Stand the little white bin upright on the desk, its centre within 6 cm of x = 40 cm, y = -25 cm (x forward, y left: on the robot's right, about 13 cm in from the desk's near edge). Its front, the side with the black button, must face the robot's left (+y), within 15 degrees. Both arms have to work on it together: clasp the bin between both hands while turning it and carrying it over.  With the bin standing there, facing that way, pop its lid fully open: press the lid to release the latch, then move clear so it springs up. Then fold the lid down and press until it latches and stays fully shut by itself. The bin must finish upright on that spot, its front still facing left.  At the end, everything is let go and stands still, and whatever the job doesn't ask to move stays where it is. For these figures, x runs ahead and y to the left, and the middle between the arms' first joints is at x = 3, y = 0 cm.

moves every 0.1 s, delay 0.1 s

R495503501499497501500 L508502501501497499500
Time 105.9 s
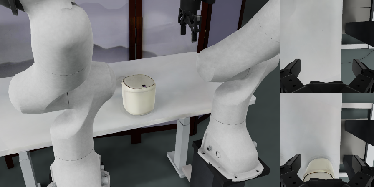C530 R548601527502600498532498405085e584515417 L426603486499600499531499405085e466516375

R490505503498493502500 L516505502502493499500
R483509506496490503500 L526509504503490498500
R480510508496488504500 L531510505503488497500
R479511508496487505500 L532511506504487497500
R480511506496488505500 L532511506504487497500
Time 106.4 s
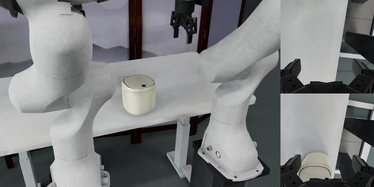C530 R540606529497600493549495413085e583512425 L438606488503600503548501412085e467517373

R480512506495488504500 L532512505504487497500
R479512508495487504500 L531512504504487497500
R479512508496487504500 L531511505504487498500
R480512507496488504500 L531512505504487498500
R481512506496488504500 L531513505503488497500
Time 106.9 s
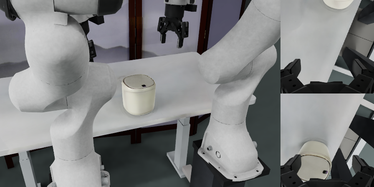C530 R530612531493599484568493427085e580509438 L454612491506599511568504427085e469519369

R480513507495488504500 L530513505503488497500
R480514508496488504500 L531513505504487497500
R480514507496488504500 L531514506504487497500
R480513506496488504500 L531515505504488497500
R481514507495488504500 L530515506503488497500
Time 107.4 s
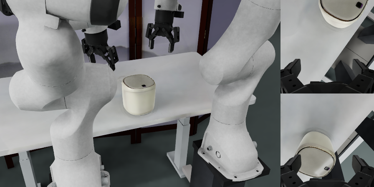C530 R520619534491597476583494445085e574508451 L470619493508598519583504445085e469520369

R481514508495488504500 L530515506503488498500
R481515507495488504500 L530515505503488498500e507497509
R481514506496488504500 L530515505504487497500e509497509
R482514505496489503500 L528515505504488497500
R488509504497494502500 L517510504502493499500
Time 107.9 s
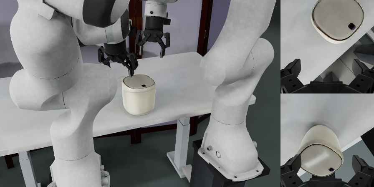C530 R511626537491594467593496463085e566509463 L483625495508596526593502463085e471518372

R490507504498495502500 L514508503501495499500
R492506503498494502500 L514506503502494498500
R491508502498494502500 L516509503502494498500
R491508503498495501500 L513508502501495499500
R494504502499497501500 L508504502501497499500
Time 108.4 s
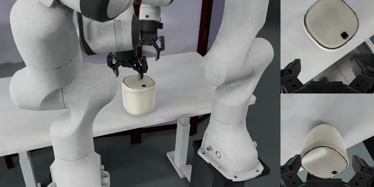C530 R506630538492592463597498474085e561511469 L491630497507595530597501474085e473516377

R496503502499497501500 L507502502501497499500
R496504501498497501500 L506504501501497499500e508501502
R495505502498498501500 L507505501500497500500e509501503
R495504502499498501500 L507504502501497500500
R495503501499497501500 L508503502
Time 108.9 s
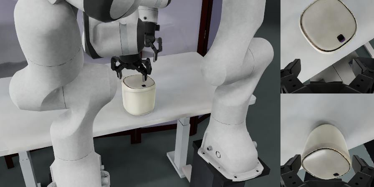C530 R504632539492592461598500478085e558512472 L494631497506595531598501479085e475516378

R497503500 L506504501500498499500
R498503501 L503502501
hold
hold
hold
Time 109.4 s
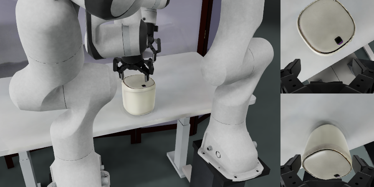C530 R503632539492591460598500480085e557513474 L496632498506595532598500481085e475515382

hold
R500507500 L500508500
R500514500 L500515500500501500500
R500524500500501500500 L498524501
R500529499 L498527502501502500500
R499530497500502500500 L498529503
R498529496 L499529505501502500500
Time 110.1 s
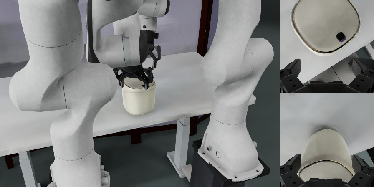C530 R504642539492591460598500479085e555515477 L495642498507595531598500479085e474512394

R498527494501502500500 L499528507
R498527492 L501527509500502500500
R497521489 L502520511
R496515488 L502514512
R496506489 L502506511
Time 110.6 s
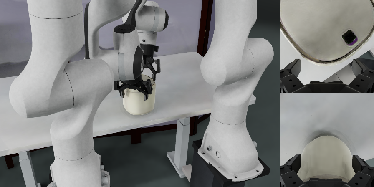C530 R503655534491591460597499477085e551518481 L495654502508595531597500476085e470510421

R497501489 L505504511e501503512
R498499491 L504502511
R498498492 L503501510
R499498491 L502497507
R500500500500500500500 L500500500
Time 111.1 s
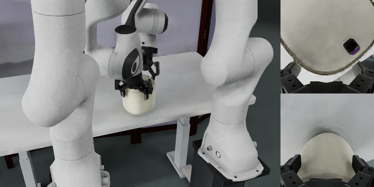C530 R502656532491592462597500477085e551517480 L496656504508595531597500476085e469511425

R500500500 L500500500
hold
R499500497 L500501497
hold
hold
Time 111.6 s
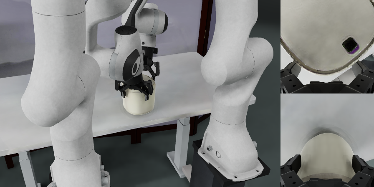C530 R502656533490592462597500477085e551517480 L496656504508595531597500476085e470511425

hold
R499500497499500500500 L499499501
R500501496498500500500 L499499503
R499501495 L500499504
R499501494 L501499506
R499500493 L501498507
R498499491 L501497507
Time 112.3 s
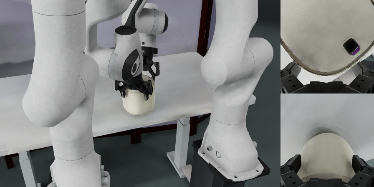C530 R502656532490592462597500476085e551517480 L496656504508595531597500476085e470511425

R500500500500500500500 L500500500
hold
L500499499
hold
hold
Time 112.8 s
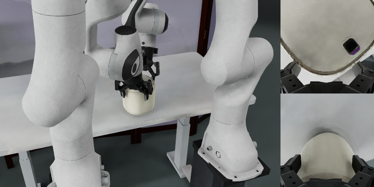C530 R502656532490592462597501476085e551517480 L496656504508595531597500476085e470511425

hold
hold
hold
hold
R502500503498501498500 L499499497499501499500
R503500506496501497500 L498498494498501497500
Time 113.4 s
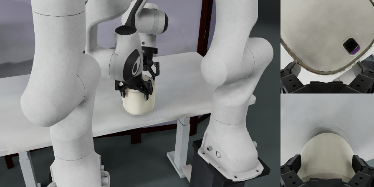C530 R502656532490592461597500475085e551517480 L496656504508595531597500475085e470511424

R504499507495501495500 L498497492496502495500
R504499507496502494500 L497498492495503494500
R503498503496502493500 L499496495493503493500
R502497502496503493500 L502495495492504491500e510499481
R503498501496503494500 L503494497493504490500
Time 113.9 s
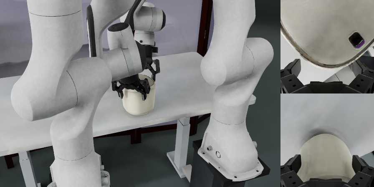C530 R503655534497589455595489472085e549519484 L494655501515596524596492473085e468510423

R503498501496502494500 L500495501494504492500
R502498499496502494500 L497499501495503495500
R500498498496502494500 L498498502495503495500
R500499497497502496500 L501498504496502496500
R501499496498501497500 L501499504497501497500
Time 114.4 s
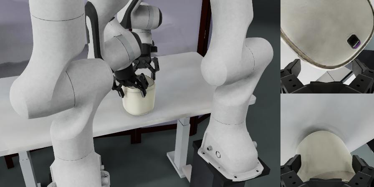C530 R504654533503585447592477469085e547521486 L495653502528595513592477469085e469510419

L500500503
hold
hold
R502500502
hold
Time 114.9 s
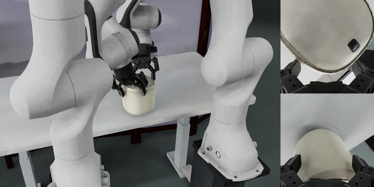C530 R504654532504585447592476469085e546522486 L495653503529595512592476469085e468510421

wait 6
R498500498 L500500502
R497500496 L500500504
R497500494 L501500506
R498500494 L502500506
R499500493 L502500506
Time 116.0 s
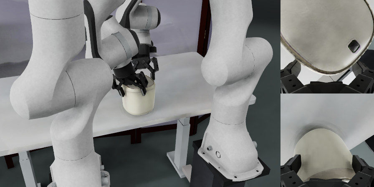C530 R503654532505585447592476469085e546522486 L495653503529595511592476469085e468510421

R498500492 L502499507
R498498492 L502497507
R498496492 L502495507
R498490491 L502489507
R498483491 L502482507
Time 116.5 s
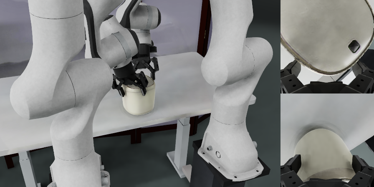C530 R504653532505585448592476469085e547521485 L495652504529595510592476468085e469510419

R498478491 L502476507
R498476491 L503474506
R498486491 L502483507
R498494492 L502492507
R498501492 L503498507
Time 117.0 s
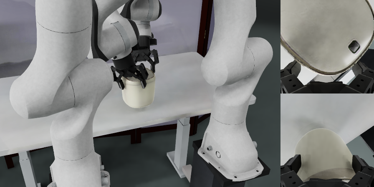C530 R503645532505585448592476469085e550518482 L495645503529595510592476468085e476511409

R498500492 L502497507
R498499493 L502496508
R498499492 L502496508
R498499492 L502496508
R498499492 L502496508
R504496494499505500500 L504494510502504499500
R511494495499510500500 L507492513503509499500
R519492496500516501500 L511490517503515498500
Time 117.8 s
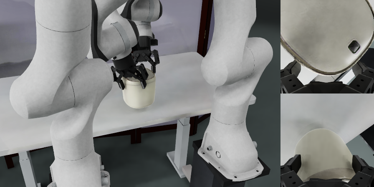C530 R506644532502585448589475463085e552517481 L495644505529595510589476462085e475510411

R522492496500519501500 L513490518503518498500
R522493496500520500500 L513491519502519498500
R521494496500519500500 L514491520502518497500
R520495496500519500500 L515492520502518497500
R519496495501519501500 L516493519502519497500
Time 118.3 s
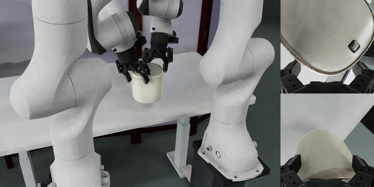C530 R520641534485586451571475434085e561513475 L500641511534594502571476434085e468510420

R519496495501520501500 L517494520502519497500
R518496496501520500500 L518495520502519497500
R517497496500519500500 L519495520501518496500
R516497496500519500500 L520495520501518496500
R515498496500520500500 L521495520501519496500
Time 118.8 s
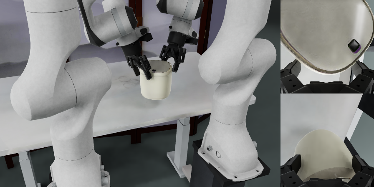C530 R532640534470587460543475413085e569510467 L506640520536593492543476413085e456512434

R515498496501520500500 L522497520501519497500
R514499496501520500500 L523498519500519497500
R514499497501520500500 L524498519500519496500
R512499498501520500500 L525498519500518496500
R511500499501519500500 L525499518500518496500
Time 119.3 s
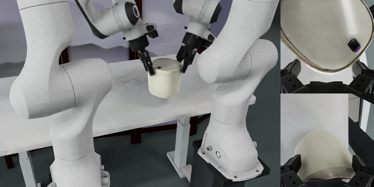C530 R543640533460588474509475404085e576508458 L514640529536591481509476403085e446520451

R511501498500520499500 L527500517499519497500
R511502499500520499500 L528501517499519496500
R511504501501520500500 L529503517498519496500
R510505501501520500500 L529505516498519496500
R507510501501517500500 L527511512498516497500
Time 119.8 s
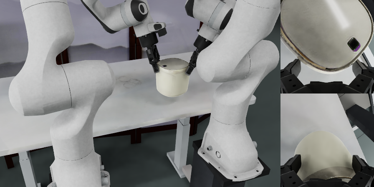C530 R551642532455588486478474406085e579508452 L522642538531590470478476405085e445531465

R504512502501513499500 L522513508498512498500
R500512502501510500500 L518511505498509498500
R498507504501506500500 L515506503499505498500
R496506504501503500500 L512504500499502498500
R494506503 L510506497
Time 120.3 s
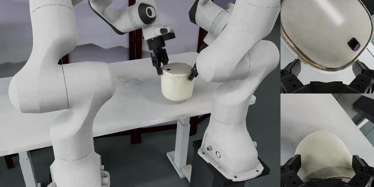C530 R555648531454589495461475411085e579508453 L528648542526589464461476411085e448543476

R495508503 L510508497
R496506504501502501500 L511507498499501498500
R495503504 L510504498
R495503504 L510504498
R494505503 L509505496
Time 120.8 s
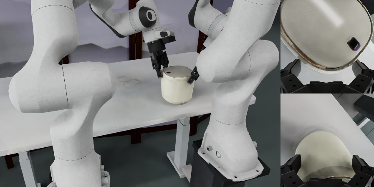C530 R556652531454589496460475412085e578508457 L528652543526589463460475412085e449544477

R495504504 L509504497
R495500504 L509501497
R495499504 L509501497
R495499504 L509501496
R495499504 L509501496
R495499504 L509501496
R495499504 L509501496
R495499504 L509501496
R495499503 L509501496
R501498501 L503500499
R508498498 L497499502
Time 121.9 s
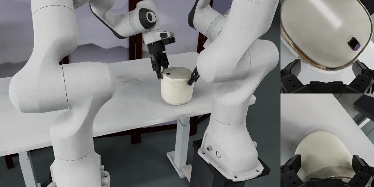C530 R556653531454589496460475412085e578508457 L528653543526589463460476412085e448545477

R517489494 L487491506
R523481489 L479482511
R517475491502494501500 L484475509502493499500
R508477494504486501500 L495476503504486498500
R502480500505483501500 L503480496506483497500
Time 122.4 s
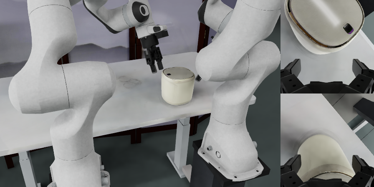C530 R563646529453588496466478409085e582508448 L522646547530589466466477409085e446541474

R502479503506483501500 L502482495506482497500
R501477504506483502500 L503481495506481498500
R499477506505483502500 L505481492506482498500
R499479510505482502500 L508483488507482497500
R499480513506482501500 L508486487507481497500
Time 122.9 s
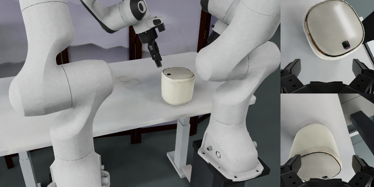C530 R563634532454588489502488401085e583508443 L524636544541590490500489401085e445526459

R499484515505484501500 L508491485506483498500
R499488514504487501500 L509494485504486498500
R500492513503490501500 L507495488503489498500
R500496507502494501500 L503498494503494499500
R500497506501496500500 L503499494502495499500
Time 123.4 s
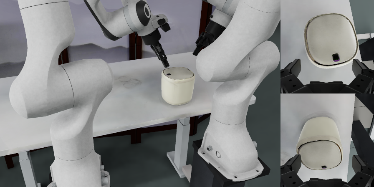C530 R562627539455588485524496403085e583508446 L527633537544590506521496402085e449518448

R500498506501496500500 L505499494501495499500
R500497509501496500500 L504500493502495499500
R500497507501496501500 L503499494502496500500
R500498506502496501500 L503499495502496499500
R499497506502496501500 L503499494501495499500
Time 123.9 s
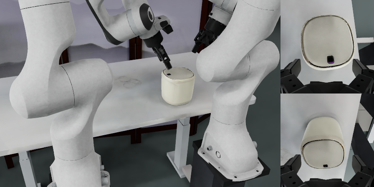C530 R562626542456588484531498405085e582508450 L529633534544589511528498404085e452516444

R498498506501497500500 L503500495501496499500
R499499504 L502500497
hold
L500498502
hold
